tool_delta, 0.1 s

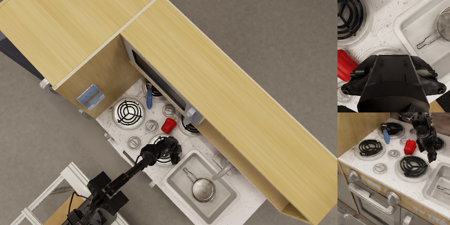R 26 1148 74, 32 95 3, 15 -2 -99, 50. Camera 1285, 0 98 19, 100 0 0

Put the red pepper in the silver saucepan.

R497485497505499489501
